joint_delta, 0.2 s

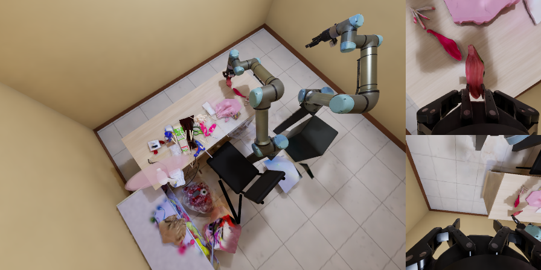R joints 46 -127 110 -96 -70 -40, 374 -355 435, 49 0 -87, -1 100 0, 87. L joints 64 -48 70 -113 -90 15, 729 93 73, 0 1 -100, 65 76 1, 31. Camera 166 965 1449, 22 -21 -95, -69 -73 0

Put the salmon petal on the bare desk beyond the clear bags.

L494529504468499494469
